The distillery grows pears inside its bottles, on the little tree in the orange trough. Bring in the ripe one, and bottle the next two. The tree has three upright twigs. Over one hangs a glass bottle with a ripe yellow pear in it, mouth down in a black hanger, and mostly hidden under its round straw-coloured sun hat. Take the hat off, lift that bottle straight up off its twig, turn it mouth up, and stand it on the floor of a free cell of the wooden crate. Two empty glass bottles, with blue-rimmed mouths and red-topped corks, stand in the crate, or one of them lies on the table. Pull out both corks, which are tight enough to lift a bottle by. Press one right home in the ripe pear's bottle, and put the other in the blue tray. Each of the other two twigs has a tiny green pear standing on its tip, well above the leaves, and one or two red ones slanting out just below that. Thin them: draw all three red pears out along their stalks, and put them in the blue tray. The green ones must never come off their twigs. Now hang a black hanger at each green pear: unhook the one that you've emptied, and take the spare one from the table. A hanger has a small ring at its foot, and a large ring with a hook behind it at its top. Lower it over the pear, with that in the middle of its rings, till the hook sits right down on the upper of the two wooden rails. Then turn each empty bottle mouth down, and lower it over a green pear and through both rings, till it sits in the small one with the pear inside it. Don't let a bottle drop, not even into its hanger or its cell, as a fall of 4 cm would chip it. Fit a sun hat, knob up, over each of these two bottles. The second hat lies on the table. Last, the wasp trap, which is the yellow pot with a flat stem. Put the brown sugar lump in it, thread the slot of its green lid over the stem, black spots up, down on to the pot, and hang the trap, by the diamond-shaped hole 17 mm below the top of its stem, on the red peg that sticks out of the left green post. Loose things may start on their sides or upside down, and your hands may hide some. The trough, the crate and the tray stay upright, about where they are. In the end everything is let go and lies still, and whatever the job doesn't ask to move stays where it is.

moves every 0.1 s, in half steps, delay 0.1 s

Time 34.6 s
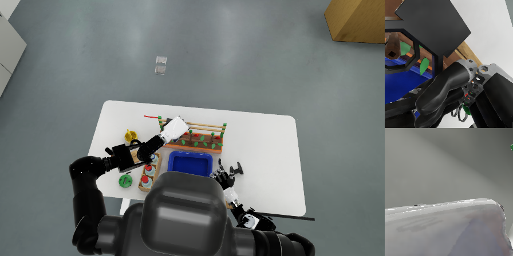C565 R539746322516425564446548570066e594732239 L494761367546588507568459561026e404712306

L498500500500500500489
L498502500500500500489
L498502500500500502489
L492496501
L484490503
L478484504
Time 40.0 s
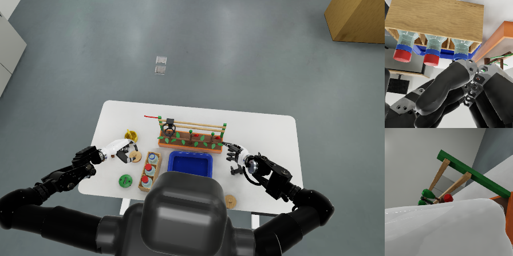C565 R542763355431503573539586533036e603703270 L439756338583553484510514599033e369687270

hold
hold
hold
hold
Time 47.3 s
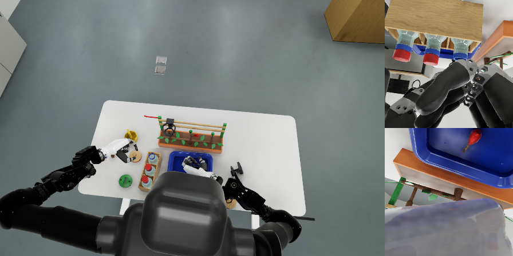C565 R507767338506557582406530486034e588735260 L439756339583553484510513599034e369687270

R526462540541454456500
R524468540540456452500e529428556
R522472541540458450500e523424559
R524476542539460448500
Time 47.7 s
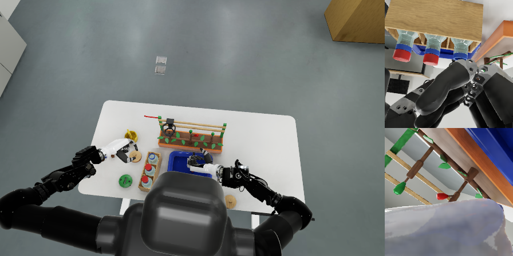C565 R511760346486529595433568470034e594722271 L439756339583553484510513599034e369687270

R524482542539462446500
R522488541537466444500
R519496539536472442500e491436550
R515500540536474442500e485436552
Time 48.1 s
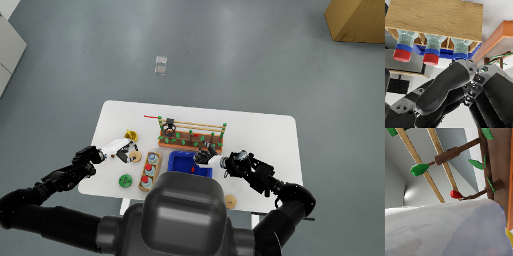C565 R514759353470513594474594479034e593711280 L439756339583553484510513599034e369687270

R518504543536478441500
R513512538534484443500
R504514524525488459500
R501506516517492472500
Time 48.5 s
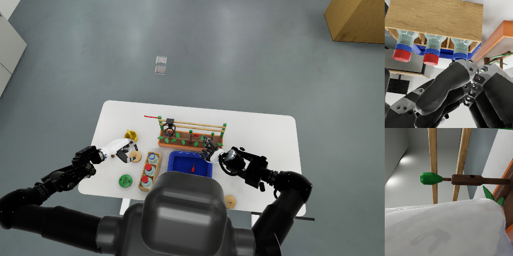C565 R518761360461504592513599501034e589703288 L439756339583553484510513599034e369687270

R502502510508496486500e489480516
Re495486507
R500496502
hold
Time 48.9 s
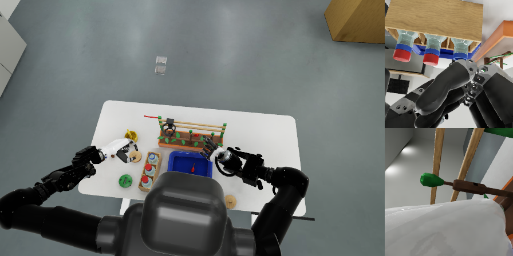C565 R518762361460504591519598504034e587701291 L439756339583553484510513599034e369687270

hold
R485504507
R470506514500502498500
R462504515
R464502515e463482529
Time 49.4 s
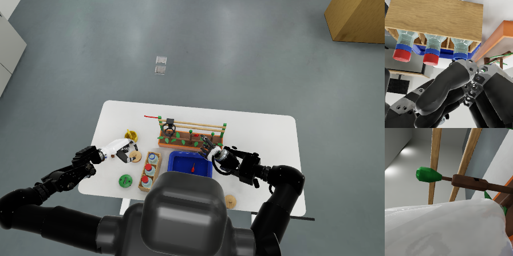C565 R515762363461504592520598504034e584701293 L439756339583553484510513599034e369687270

R472504513e466476527
R477496517
R485498509
R494500501
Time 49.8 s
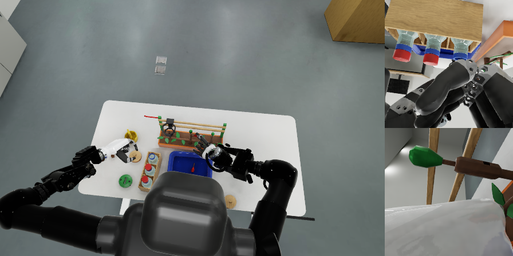C565 R509763365461504592520598504034e578699297 L439756339583553484510513599034e369687270

hold
hold
hold
R500500502500500500464
R500500500500500500464
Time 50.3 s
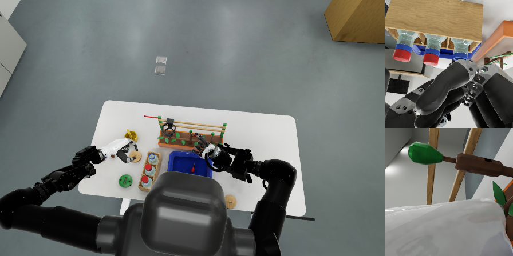C565 R509763365460504592520598504017e578699298 L439756339583553484510513599034e369687270

R500500500500500500487
R500500500500500500487
R500500500500500500487
R508494499
R516488499
R522480498
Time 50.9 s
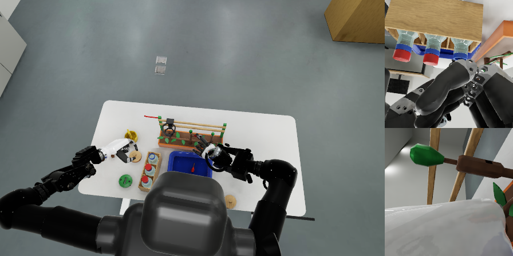C565 R510762365460504592520598504017e579697297 L439756339583553484510513599034e369687270

R522474498e510450500
R506474479490508514490e512452498
R491470463486514525490
R479490439475522539490
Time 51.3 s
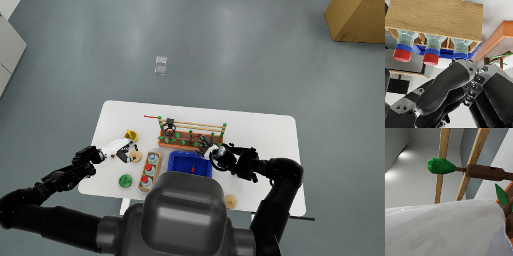C565 R511757360465507593510599497017e582693296 L439756339583553484510513599034e369687270

R473508422465530551490
R473516420462532556490e525520479
R474520424461532554490e523522480
R473520432463532554490
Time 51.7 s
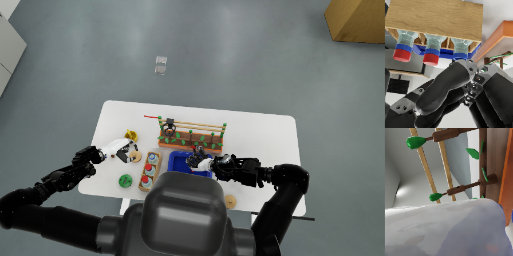C565 R505759346479520596473593475017e586697292 L439756339583553484510513599034e369687270

R471524432462532556490
R474530436460532556490
R475532440462532556490
R475534444461532554490
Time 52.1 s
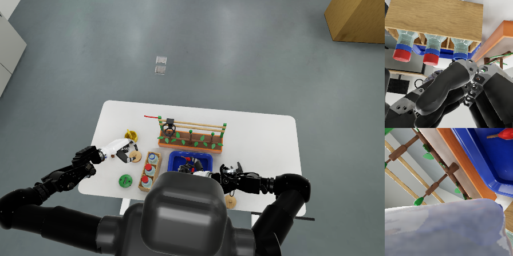C565 R498764332490542590428560464017e590708285 L439756339583553484510513599034e369687270

R474536446459532554490
R471538452460532556490
R474542458460532556490
R475546462460532556490e485588419
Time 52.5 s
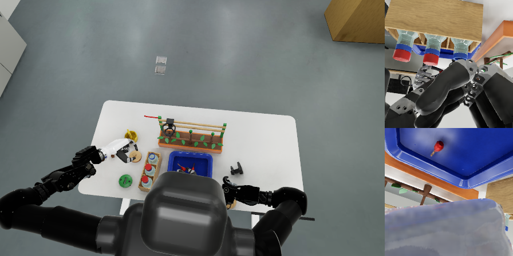C565 R492771322487562577405515472017e590723274 L439756339583553484510513599034e369687270

R473548466459534554490e473592407
R474554468457534555490
R473552473460532556490
R481560483469524542490
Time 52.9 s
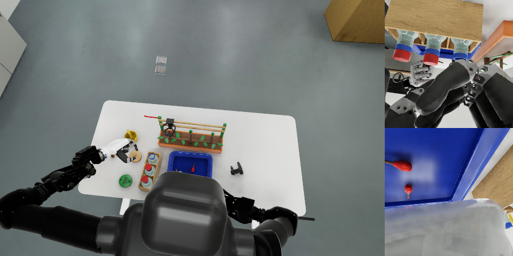C565 R487780317476575562404471498017e584737260 L439756339583553484510513599034e369687270

R486568488479518528490e445550435
R493558495490510514490e453540442
R497550492493504505490
R500524498
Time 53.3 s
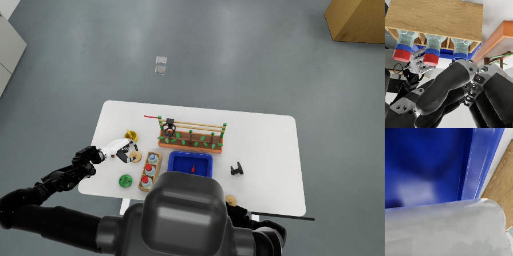C565 R485792316470577557409459508017e576745251 L439756339583553484510513599034e369687270

R500506502e492506491
Re494504491
hold
hold
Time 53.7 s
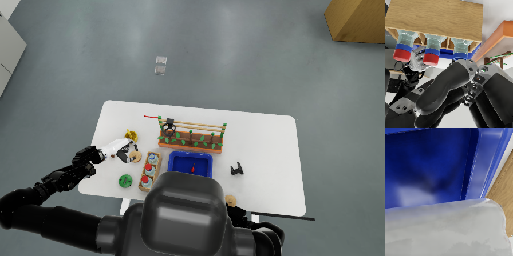C565 R485793316470577557409459508017e575746250 L439756339583553484510513599034e369687270

hold
R500500500502500500526 L508490509507510505540
R500500500502500500526 L518482519514518510540
R500500500500500500517 L535468536523534516524
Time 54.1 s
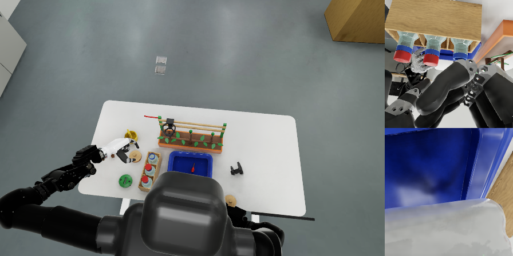C565 R485793316471577557409459508032e575746249 L440755340580557481517509598069e370688273

R500500500500500500505e487508472 L547462546528546521510
R506482487e498504456 L560456558535550522505
R511468472 L564458559537554524500
R519464472 L565462557537556524500
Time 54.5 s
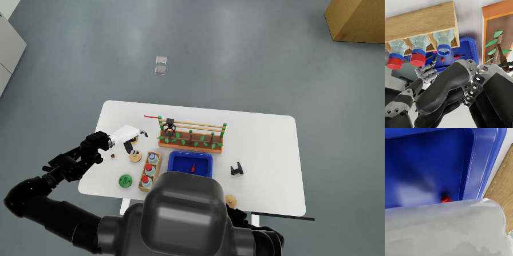C565 R485790314470577557409458508033e574746245 L447749349561574472546496589076e374692281

R522468476 L566466559537556524500
R514484487e503496463 L568474559537556524500
R508498497e490504467 L568476559537556524500
L568482559537556524500
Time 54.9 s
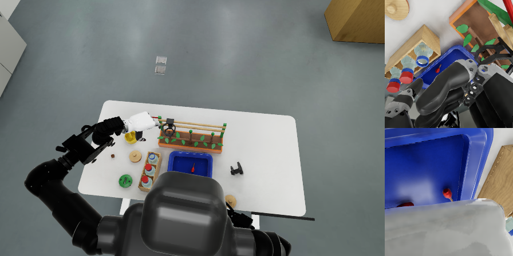C565 R488785310470577557409459508033e578744239 L458745360533591474579489560077e383694295

L568486559537556524500
R503500504 L566492551533552522500
R503500504 L562496548532548520500
Re489504482 L547500536523536514500e562472537
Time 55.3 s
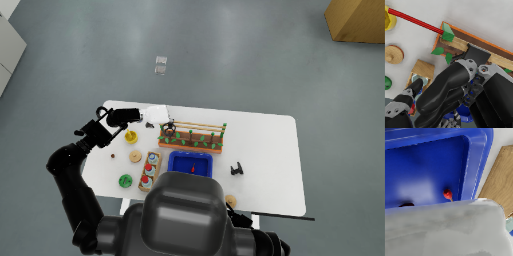C565 R488785310470577557409459508033e577745237 L470745372505600493598496519077e398691308

Re486504478 L535502522514524510500e547468526
L519490517511512504500
L511492506
hold
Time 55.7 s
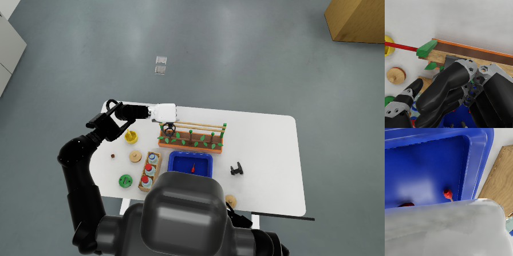C565 R488785310470577557409459508033e576745235 L474745375501600499600499508077e405688312

hold
hold
hold
hold
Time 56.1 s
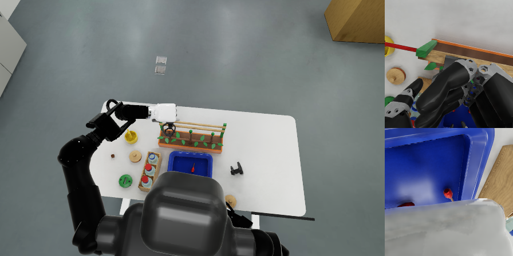C565 R488785310470577557409459508033e575745235 L474745375501600500600499508077e405688312

hold
hold
L502510489
L503522481
L499532474
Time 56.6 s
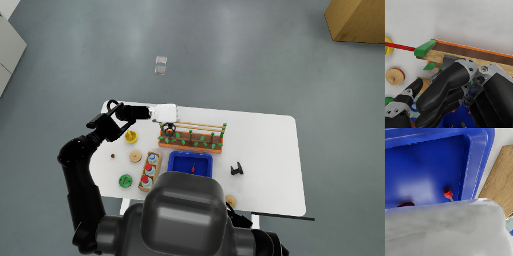C565 R488785310470577557409459508034e575745235 L475747374501600500600499508077e404688312

L497534472e489486494
L498530476e491480498
L504508487
L502504491
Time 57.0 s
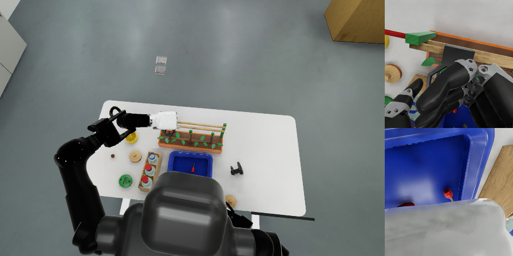C565 R488785310470577557409459508034e575745235 L475753370500600500600500508077e403687311

L499504494
L498502498
hold
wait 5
L500502500500500502460
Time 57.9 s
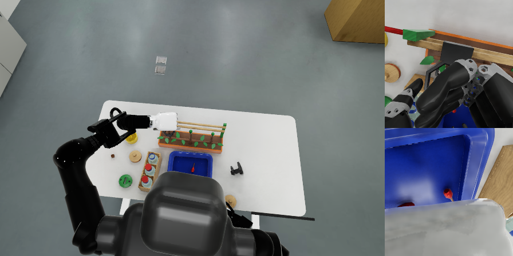C565 R488785310470577557409459508034e575745235 L475753369501600500600499508077e402687311

L500500500500500502460
L500500500502500500460
L500500500502500500460
L500500500500500500460
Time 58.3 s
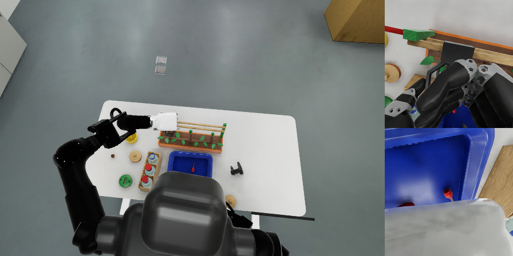C565 R488785310470577557409459508034e575745235 L475753369500600500600500508064e402687311

L500486500
L500470500
L500452498
L501444496
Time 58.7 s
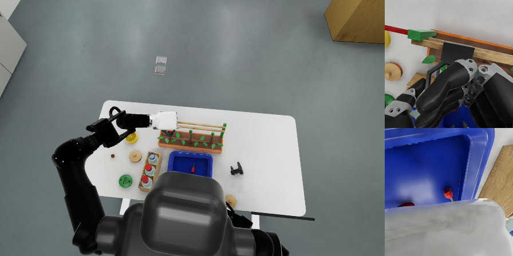C565 R488785310470577557409459508034e575745235 L475749368500600499600500508064e401684310

L500432498e495452493
L500422500e499446492
L545434500502500500490
L586460494
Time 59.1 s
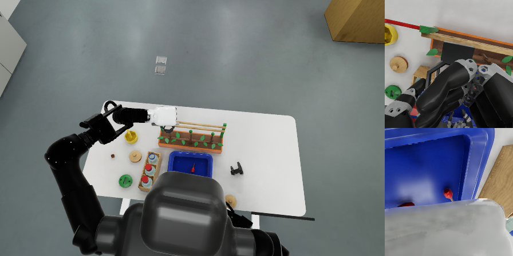C565 R488785310470577557409459508034e575745235 L476738368500600499600500509064e402678310

L611486486498504500490
L615494485496504501490
L591498487
L565498490498502498490
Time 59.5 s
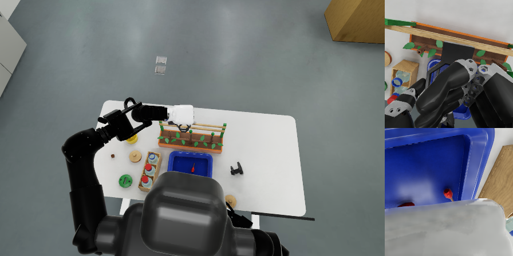C565 R488785310470577557409459508034e575745235 L497734365500600496600501508064e415676315

L530498497
L512498500e512490500
L502498502e504490499
L503492504
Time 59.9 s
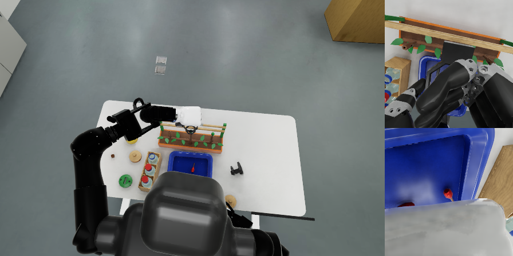C565 R488785310470577557409459508034e575745235 L501735364500600495600500508064e419676316

L502494502
L502496502
hold
hold
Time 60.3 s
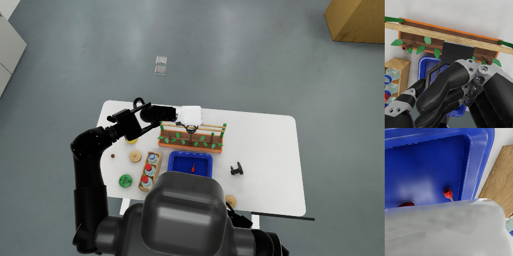C565 R488785310470577557409459508034e575745235 L501734365500600496600500508064e419676316

hold
L498512500500502502490
L498524500502504502490
L498532498
L498536498
L501538496
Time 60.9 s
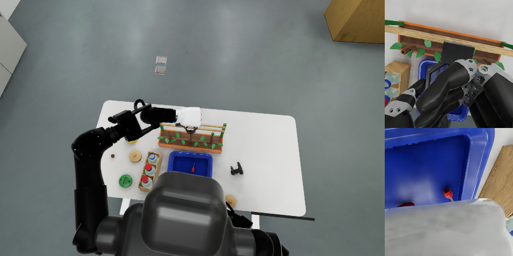C565 R488785310470577557409459508034e575745235 L501738365500600497600500507064e420677316

L502538498
L500536502
L501532504
L500530502e511506502
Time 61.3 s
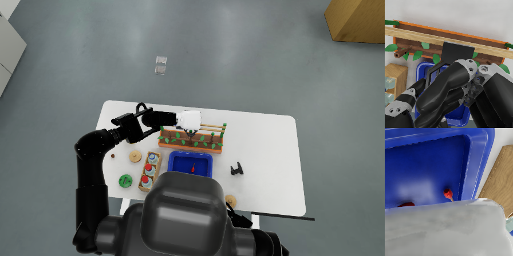C565 R488785310470577557409459508034e575745235 L501745365500600497600501506064e421681316

L500528500e511504502
L502518502
L502518502
L500522500
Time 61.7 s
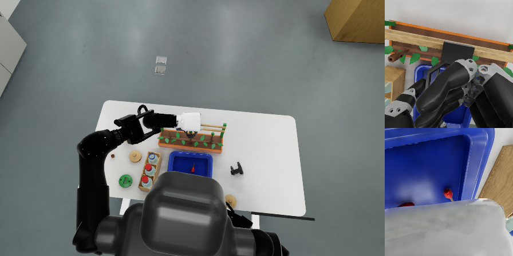C565 R488785310470577557409459508034e575745235 L501749366500600497600501506064e422682317

L500522498
L500514498
L500506500
hold
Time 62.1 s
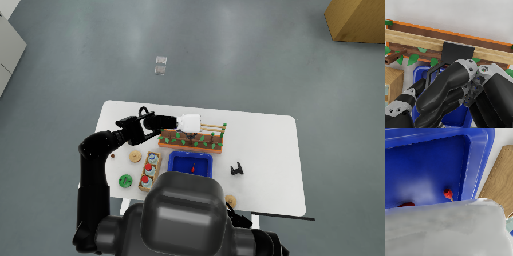C565 R488785310470577557409459508034e575745235 L501752365500600497600501506064e422683317

hold
hold
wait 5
R514490501506498491540 L500500500500500502522
R527482503514498479540 L500500500500500502522
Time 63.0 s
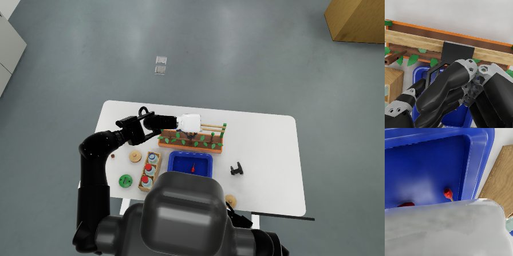C565 R488785310471577558409460507044e576745235 L501753366500600497600501506064e422684317

R554468506525496461524 L500500500500500500518
R568456506533492449510
R579450508540490444505 L499480508
R581452509542490439500 L499460516
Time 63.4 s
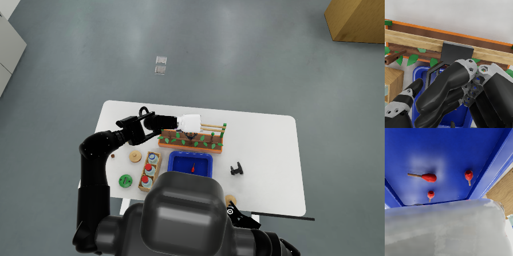C565 R501777311493566574400494496077e586738234 L501752366499600496600501506077e422683317

R579456510542492439500 L474450525502490500500
R575456511544490441500 L448454526500482502500
R571462509544490443500 L411472523500468500500
R569468510544490443500 L386486519502458500500
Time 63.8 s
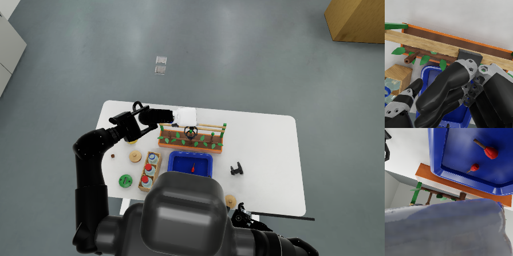C565 R515768314510542590406534495077e595730235 L494744370499600496599502515077e418679315

R567472508545488445500 L374498513500458500500
R567476508545486445500 L380500512500460500500
R564480506545486445500 L410502508500470500500
R563484509547486445500 L438502505498480500500
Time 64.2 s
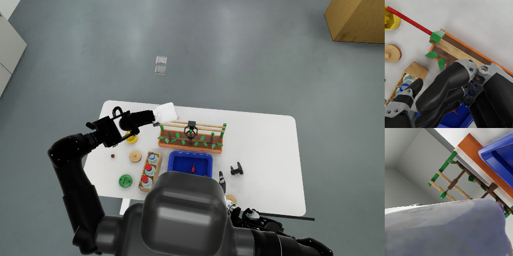C565 R529761317509498600431572508077e603719234 L470743373500600497590501544077e402676310

R561488509547484447500 L470502502498490500500
R561492511545482447500 L488502500
R559496511545480447500 L497504496
R557496514545478447500 L499504496
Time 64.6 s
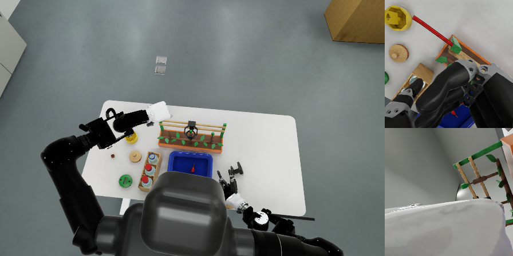C565 R541758319488463592460587530077e606711235 L466743373500600497588501548077e399676308

R554498515543474447500 L500502498
R552498517543472447500
R550502519543472447500
R548506520541470448500
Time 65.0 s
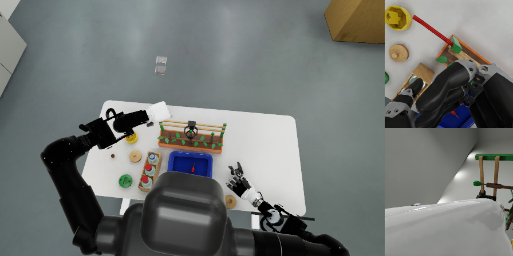C565 R549758321457448574482585550077e608708237 L466743373500600497588501548077e399676308

R547508522539466448500
R545510524537466448500
R539512525535464447500
R535514524531462446500
